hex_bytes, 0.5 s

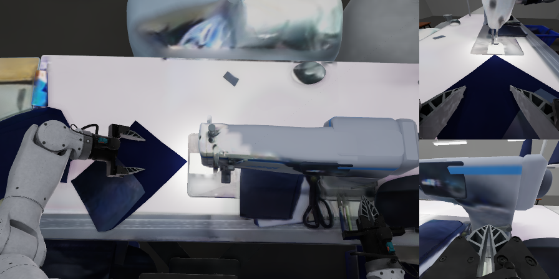R 381 1003 156, -6 23 97, 100 0 6, 0. L -193 1099 296, 80 60 3, 4 0 -100, 83. Camera 1112, 0 95 30, 100 0 0

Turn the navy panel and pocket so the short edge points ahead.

800800800800800800FFF7EB7FE81C800800800000
